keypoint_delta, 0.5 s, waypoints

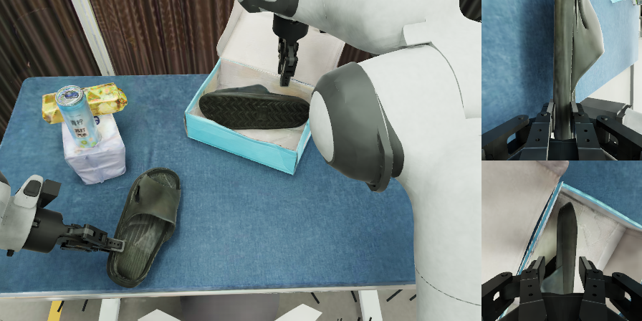R 100 670 654, -3 99 -17, 3 -17 -99, 40. L -252 747 270, 77 63 1, 63 -77 -11, 15. Camera 821, 0 85 53, 100 0 0

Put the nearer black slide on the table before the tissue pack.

R500502499499501500500500500 L499500501492509502508491500
